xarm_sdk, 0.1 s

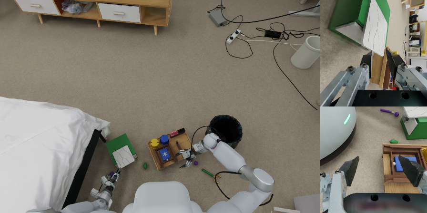R 360 -115 230, -27 71 -65, 93 37 2, 76. L 333 292 177, 85 -28 -46, 35 -36 86, 27. Camera 46 -5 1562, 50 0 -87, -3 -100 -1
right.set_servo_cartesian([359.7, -114.9, 230.1, 178.4, -49.3, 113.1])
right.set_gripper_position(640)
left.set_servo_cartesian([333.3, 292.4, 177.3, 117.9, -11.8, 65.7])
left.set_gripper_position(231)

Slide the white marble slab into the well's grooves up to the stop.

right.set_servo_cartesian([359.5, -114.9, 230.0, 178.4, -49.2, 113.1])
right.set_gripper_position(648)
left.set_servo_cartesian([326.3, 294.0, 163.2, 109.2, -9.0, 69.3])
